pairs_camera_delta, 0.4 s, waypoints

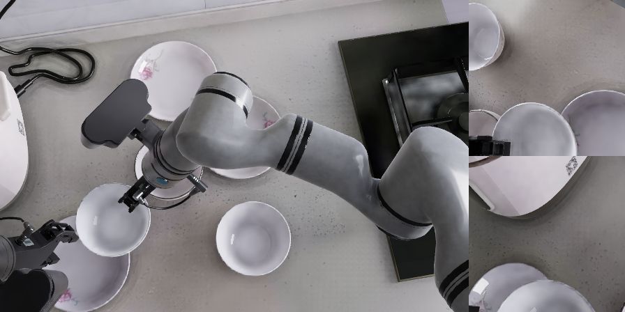R -147 57 859, -40 30 87, 56 -66 49, 4. L -239 124 787, 23 5 97, -67 73 11, 34. Camera 938, 0 -31 -95

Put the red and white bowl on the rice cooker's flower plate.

R: position x=+0 y=-1 z=+0 rotation rx=+0.0 ry=+0.0 rz=+0.1 grip=-4 | L: position x=+12 y=-8 z=-4 rotation rx=-4.2 ry=-0.8 rz=+5.7 grip=-1
